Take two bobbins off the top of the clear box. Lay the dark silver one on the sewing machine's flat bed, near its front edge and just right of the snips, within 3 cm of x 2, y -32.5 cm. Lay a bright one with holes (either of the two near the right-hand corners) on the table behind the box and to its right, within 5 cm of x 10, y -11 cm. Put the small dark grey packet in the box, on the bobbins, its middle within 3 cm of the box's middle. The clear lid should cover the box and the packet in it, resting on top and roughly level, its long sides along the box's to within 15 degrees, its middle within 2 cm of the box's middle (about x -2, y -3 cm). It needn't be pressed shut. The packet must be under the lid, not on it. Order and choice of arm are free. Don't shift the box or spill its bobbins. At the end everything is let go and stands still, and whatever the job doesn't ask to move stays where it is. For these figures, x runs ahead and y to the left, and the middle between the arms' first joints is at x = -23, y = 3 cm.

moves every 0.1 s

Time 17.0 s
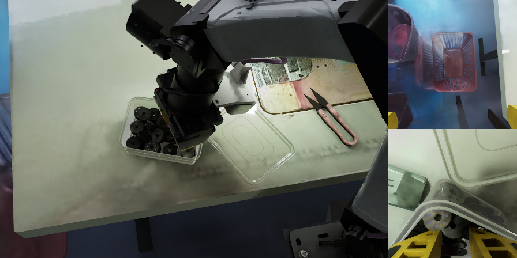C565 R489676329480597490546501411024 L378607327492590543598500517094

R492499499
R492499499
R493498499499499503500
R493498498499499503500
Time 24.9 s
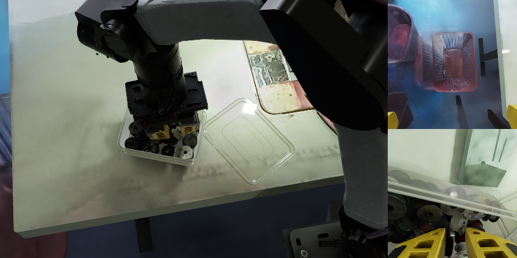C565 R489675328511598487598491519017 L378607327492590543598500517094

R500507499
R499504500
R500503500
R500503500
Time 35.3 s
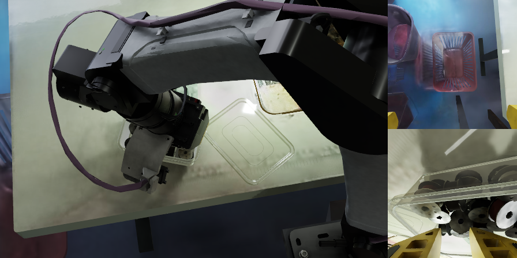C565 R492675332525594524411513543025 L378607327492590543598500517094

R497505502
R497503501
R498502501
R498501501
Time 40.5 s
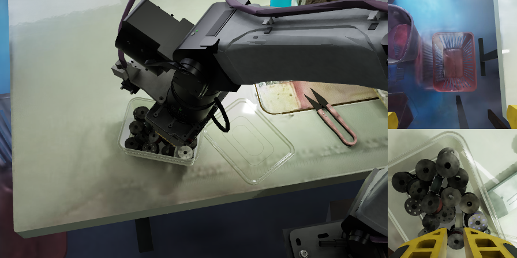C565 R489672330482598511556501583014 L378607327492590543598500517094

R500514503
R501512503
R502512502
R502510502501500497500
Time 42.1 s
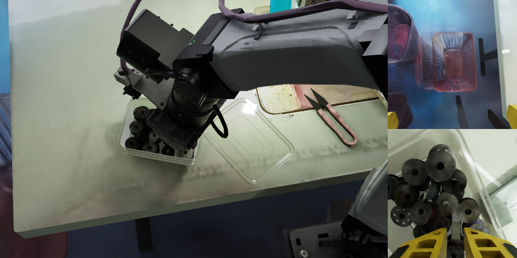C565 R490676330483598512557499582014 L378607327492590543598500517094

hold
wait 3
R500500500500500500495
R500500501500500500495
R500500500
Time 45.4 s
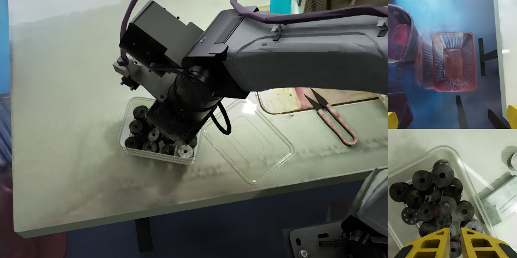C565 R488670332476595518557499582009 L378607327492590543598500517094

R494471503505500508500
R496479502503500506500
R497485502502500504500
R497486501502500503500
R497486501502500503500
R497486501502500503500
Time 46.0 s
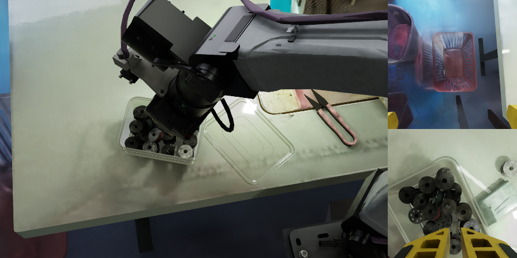C565 R487667332473594520557499582009 L378607327492590543598500517094

R498487502502500503500
R497489502502500503500
R498493502
R497496501
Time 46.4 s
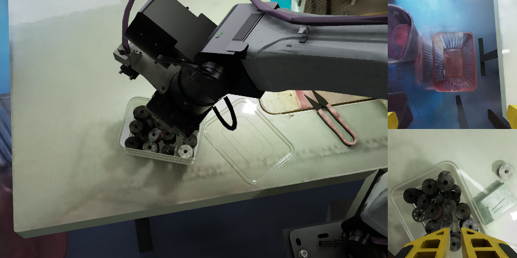C565 R487665333471593522557499582009 L378607327492590543598500517094

R498498501
R498498501
hold
hold
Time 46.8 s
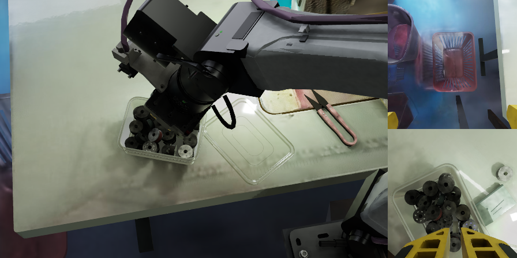C565 R487664333470593522557499582009 L378607327492590543598500517094

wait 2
R502508499498500497506
R503514498497500495506
R504522497495500493500
R506528496494500491500
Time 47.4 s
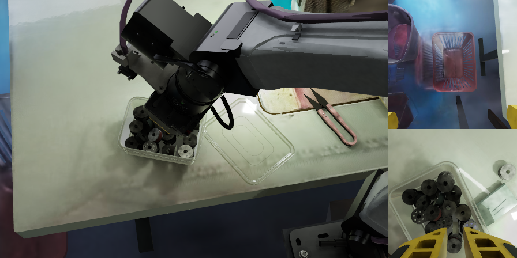C565 R487667333473594520557499582014 L378607327492590543598500517094

R507529496494500491500
R506525495494500492500
R506521496495500493500
R505518496496500494500
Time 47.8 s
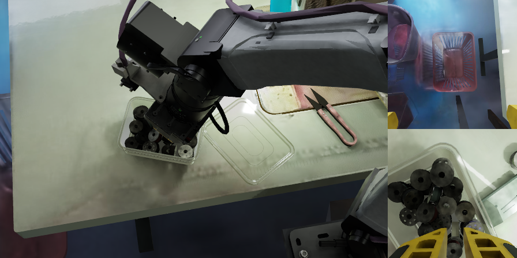C565 R489673332479597516557499582014 L378607327492590543598500517094

R504514496497500495500
R504512497497500496500
R504510498498500497496
R504510498498500497500
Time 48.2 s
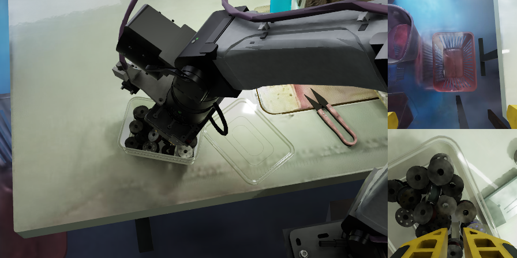C565 R489674332481597515557498582012 L378607327492590543598500517094

R503510497498500497500
R504510497498500497500
R504511497498500497500
R504511498498500497500
R504511497498500497500
R504510497498500497500
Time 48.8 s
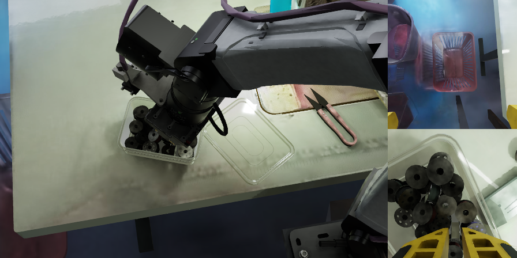C565 R489674332481597515557498582011 L378607327492590543598500517094

R504510497498500497500
R504510498498500497500
R504509498498500497500
R503508498498500497500
R502505498
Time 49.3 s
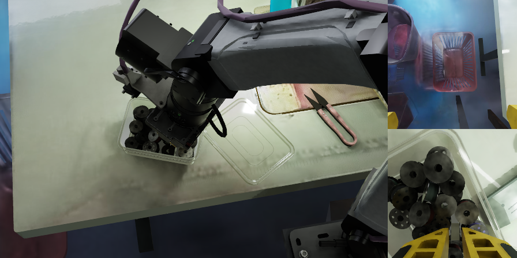C565 R490676331483598513557498582011 L378607327492590543598500517094

R501502499
R501502499
R501502499
R501502499
R502502499
R502501499
R501501499
R501501499
R501501499
R502501500
R502501500
R501501499
R501501499
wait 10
R501500500
R500499500500500501500
R499497500
R498494500501500502500
R497490501502500503500
R496485502503500505500
R495480503504500506500
R494474504506500508500
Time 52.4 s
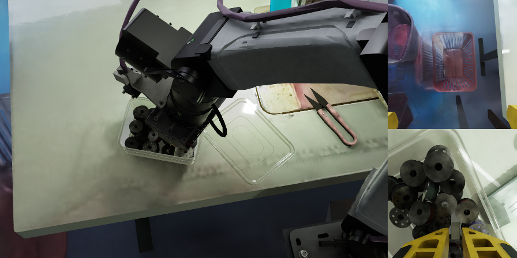C565 R490676331483598513557499582011 L378607327492590543598500517094

R492469506507500511500
R491465507508500512500
R491464506508500512500
R493473504506500509500
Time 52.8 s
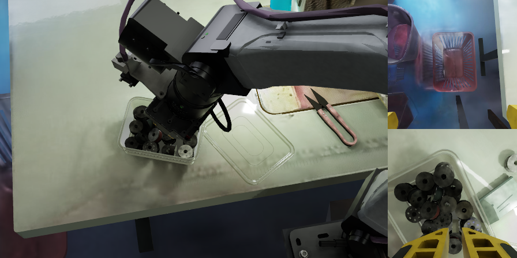C565 R488669332476595518557499582011 L378607327492590543598500517094

R495480503505500507500
R496486503503500505500
R496487503503500505500
R496487503503500505500
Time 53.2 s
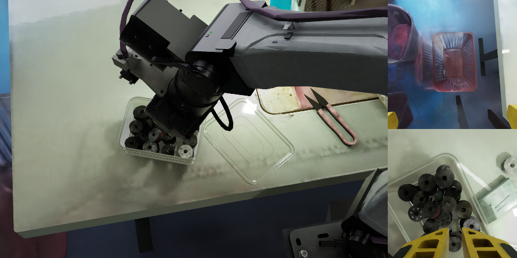C565 R488668332475595519557499582011 L378607327492590543598500517094

R495487502503500505500
R496488502503500505500
R497492502502500504500
R498496502
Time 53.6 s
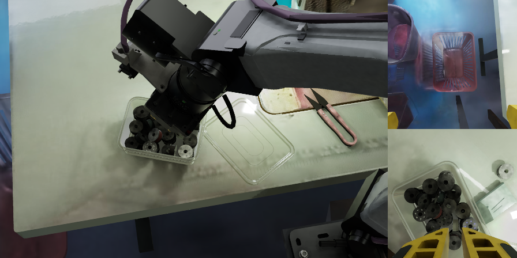C565 R487664333471593521557499582011 L378607327492590543598500517094

R498500501
hold
hold
hold
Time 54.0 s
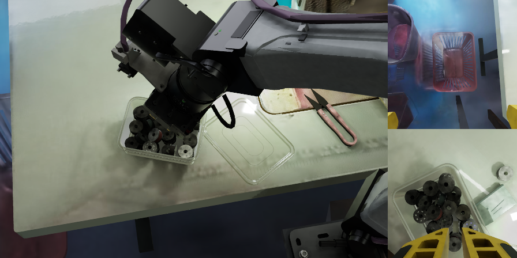C565 R487664333470593522557499582011 L378607327492590543598500517094

hold
hold
R501508499498500497506
R503515498497500495506
R505522497495500493500
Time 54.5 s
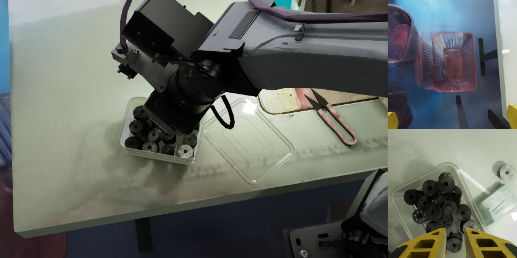C565 R487666333472594520557499582016 L378607327492590543598500517094

R506526496495500491500
R506525496495500492500
R506523496495500492500
R506518498496500494500
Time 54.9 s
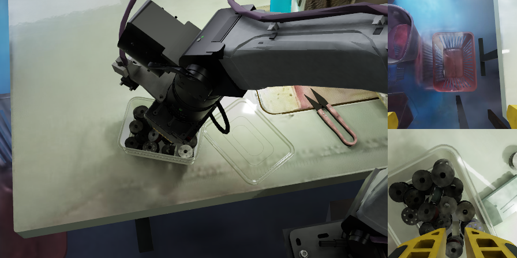C565 R488672332479596516557499582016 L378607327492590543598500517094

R505515497497500495500
R504511498497500496500
R504510498498500496500
R504509498498500496494
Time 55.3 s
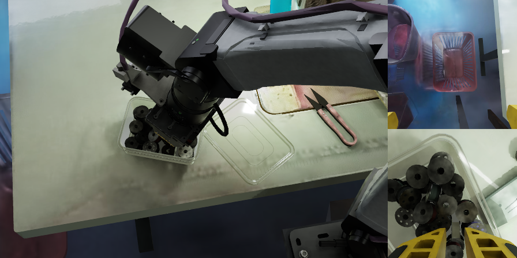C565 R489675331481597515557499582015 L378607327492590543598500517094

R503508498498500497494
R503508498498500497500
R503508498498500497500
R503507498498500497500
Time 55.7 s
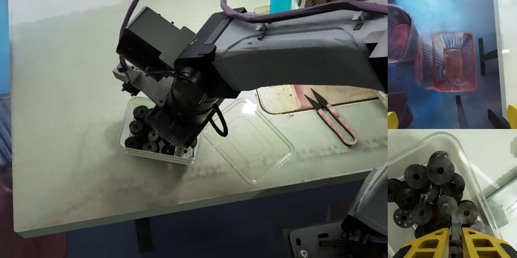C565 R489675331481597514557499582011 L378607327492590543598500517094

R504507498498500497500
R503506498498500497495
R503506498498500497495
R503505498499500497500
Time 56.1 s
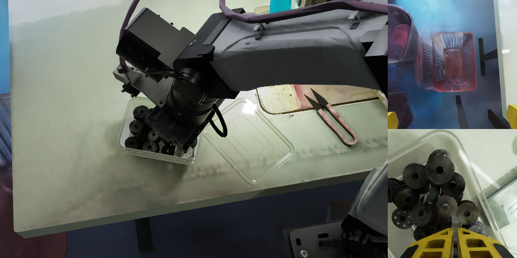C565 R489676331482597514557499582003 L378607327492590543598500517094

R503504498
R503504499
R503504499
R503504499
R504504499
R504504499
R504504499
R503504499
R503504499
R502502499499500499500
R500500500500500500500
R500498500
R500496499
R501496499498500497510
R503496498496500495510
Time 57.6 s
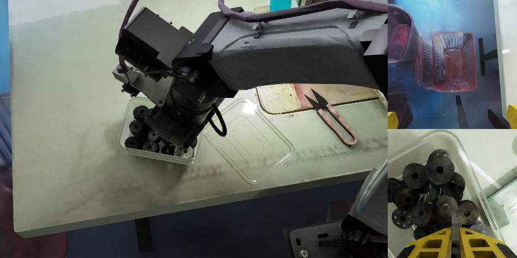C565 R489676331483598513557499582009 L378607327492590543598500517094

R504497497495500493506
R504496497495499492500
R502496497496499495500
R501497499498500497500
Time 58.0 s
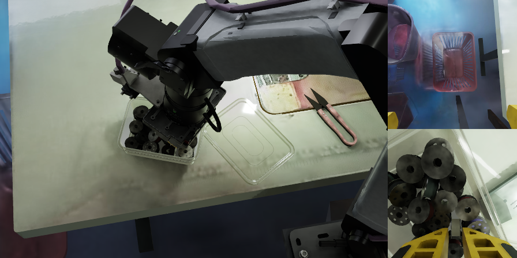C565 R491676330491599508557498582012 L378607327492590543598500517094

R501498499
R499499500
R499500500
R499500500
R499501501
R499502501
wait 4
R499501500500499500495
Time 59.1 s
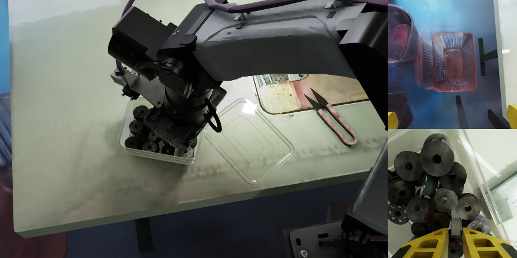C565 R491677330491599508557499582011 L378607327492590543598500517094

R499501500500500500495
hold
hold
hold
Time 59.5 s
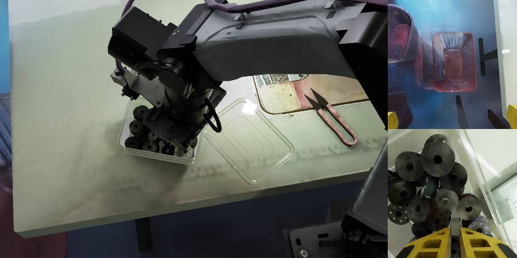C565 R491677330491599508557499582008 L378607327492590543598500517094

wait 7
R499499501
R499497502501500501500
R498494502502500502500
R497491503502500503500
R496486503503500505500
R494481504504500506500
R492474504506499509500
R492469505507499510500
R492464506508500512500
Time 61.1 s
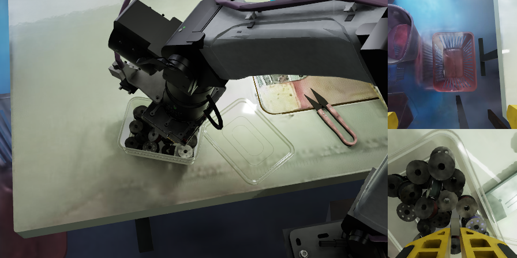C565 R489672331486598511557499582008 L378607327492590543598500517094

R492464505508500512500
R494473504506500509500
R496481502504500506500
R498488502503500504500
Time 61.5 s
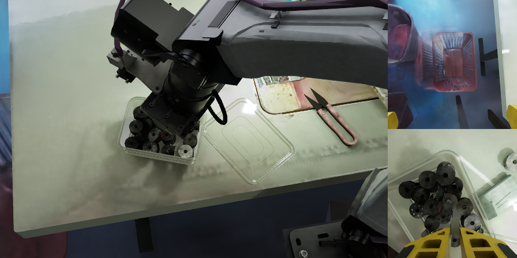C565 R488667332480597515557499582008 L378607327492590543598500517094

R498489501502500503500
R498489501502500503500
R498489501503500503500
R499490502502500503500
R499492502502500503500
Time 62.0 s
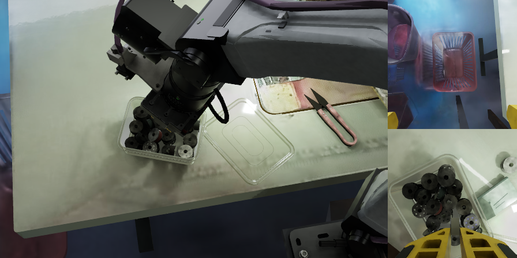C565 R488665332478596516557499582008 L378607327492590543598500517094

R500496501
hold
hold
hold
R511496498499504502500
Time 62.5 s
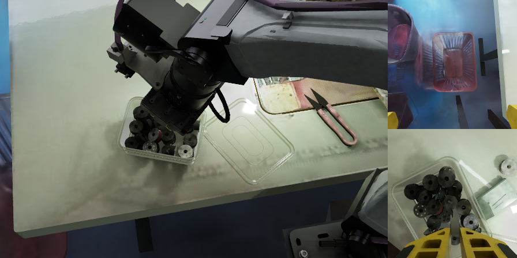C565 R488664332477596517557499582008 L378607327492590543598500517094

R521490496499508504500
R531489496498516508500
R534491497496522511500
R538497498494528514500
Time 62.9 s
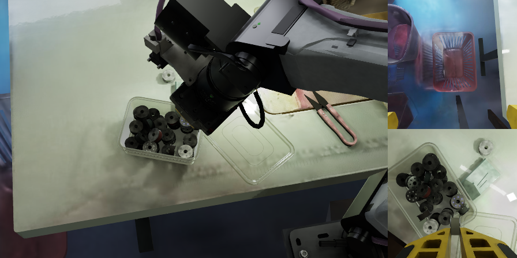C565 R498661331471593521569505572008 L378607327492590543598500517094

R538501500493531516500
R537500501493533518500
R534499503494533519500
R533499504494533520500
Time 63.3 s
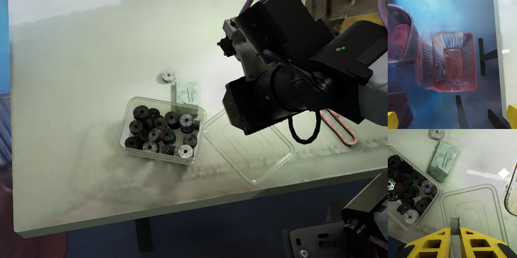C565 R512661332465589528588521543008 L378607327492590543598500517094

R533500504493532520500
R534501505493532520500
R534502505493531520500
R536505504493530520500
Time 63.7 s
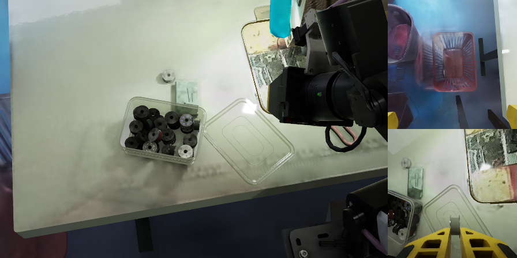C565 R526660335461582541591540507008 L378607327492590543598500517094

R536506504492529520500
R535507505492528521500
R533507506493526521500
R532508507494525522500
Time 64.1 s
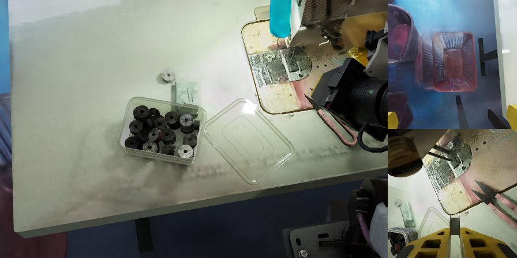C565 R541662338464578551578556470008 L378607327492590543598500517094

R531508508496525522500
R530507511498524521500
R530505515499525520500
R521507519501519516500
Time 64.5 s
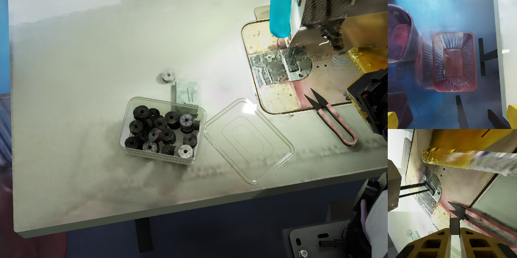C565 R553666341467575557552565445008 L378607327492590543598500517094

R513511521502514512500
R501516523503507508500
R495518526504503504500
R494515524505501502500
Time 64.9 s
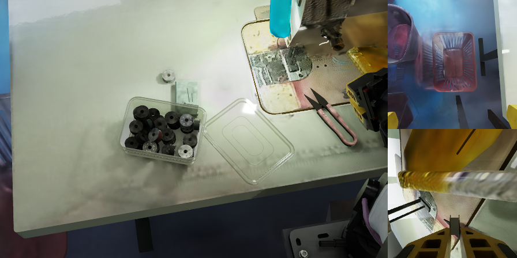C565 R553673345464573558541568439008 L378607327492590543598500517094

R498512521505501500500
R503508518505503498500
R503507514504502498500
R501506510503501498500
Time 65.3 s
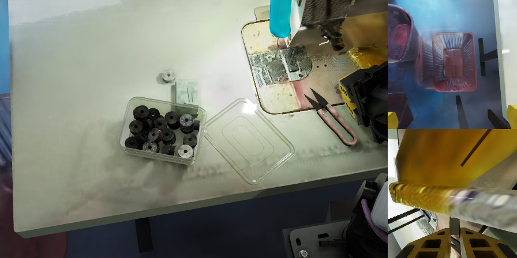C565 R553676349465572560540570441008 L378607327492590543598500517094

R501506508
R501505506
R501504504
R500503502
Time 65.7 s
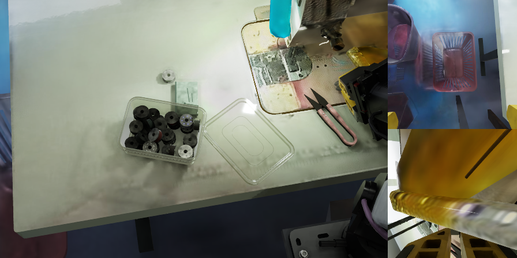C565 R553677350466571562540570442008 L378607327492590543598500517094

R500503501
R499503500
R499504500
R499503500
